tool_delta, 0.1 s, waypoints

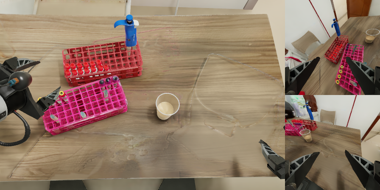R 381 690 178, -34 56 76, 91 -1 41, 82. L -205 626 308, 40 59 70, 67 34 -66, 82. Camera 846, 5 92 38, 100 -5 0

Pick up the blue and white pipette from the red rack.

L523506537498501523500
